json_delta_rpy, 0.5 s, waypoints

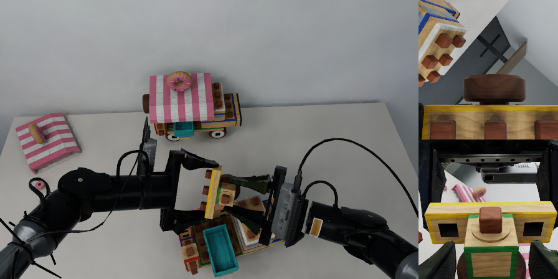R 236 -42 258, 40 91 -13, 67 -19 72, 50. L 251 9 257, 17 -90 -40, 67 -20 72, 95. Camera 14 15 800, 54 -3 -84, -5 -100 0

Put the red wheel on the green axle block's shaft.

{"right": {"position": {"x": 3.4, "y": 4.9, "z": -0.2}, "rotation": {"roll": 0.1, "pitch": -0.4, "yaw": -0.1}, "grip": 0.45}, "left": {"position": {"x": 0.1, "y": 0.1, "z": -0.2}, "rotation": {"roll": -0.1, "pitch": 0.0, "yaw": 0.0}, "grip": 0.55}}
